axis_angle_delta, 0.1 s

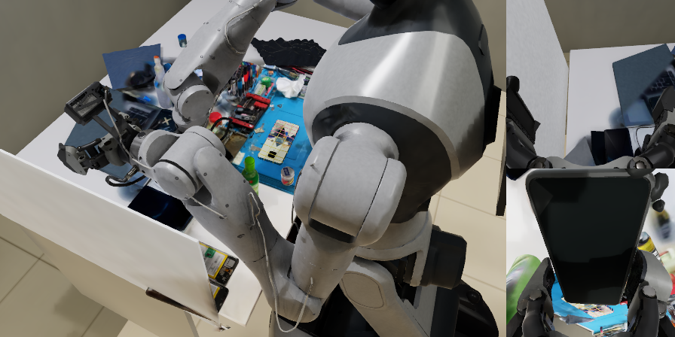R 391 48 85, 3 -2 -100, 87 -50 4, 78. L 479 249 339, 97 -5 -23, -5 -100 0, 121. Camera -18 567 868, 27 -56 -78, -90 -44 0

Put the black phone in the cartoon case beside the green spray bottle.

right position: -0.2 3.9 0.3; rotation: 0.15 0.08 -0.99 9.2; gripper: 5.8
left position: 0.0 0.0 0.0; rotation: 0.23 0.97 0.06 0.1
